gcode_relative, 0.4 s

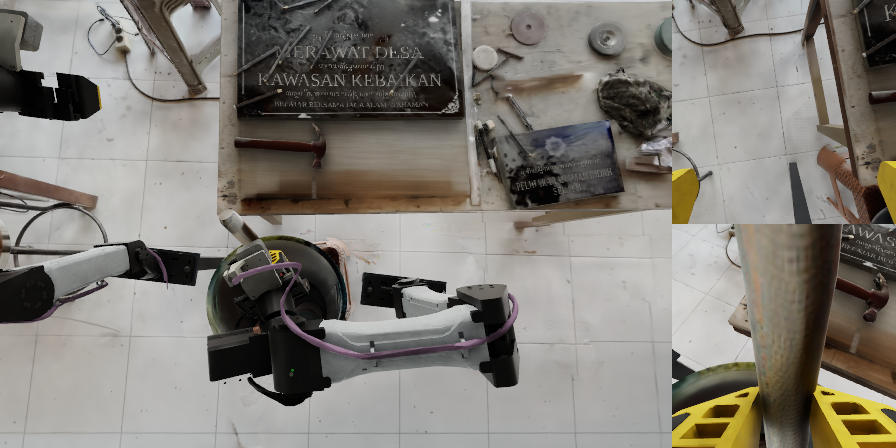R 46 4 239, 65 38 -66, 54 -84 5, 23. L 276 349 317, 45 -2 -89, -1 -100 2, 94. Camera 59 -98 817, 12 -3 -99, 11 -99 4

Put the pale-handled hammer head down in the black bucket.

T1 G91 G1 X-9.6 Y-3.7 Z-65.7 A0.3 B-0.4 C-0.2 S0.0
T2 G91 G1 X0.0 Y0.0 Z0.0 A0.0 B0.0 C0.0 S94.4
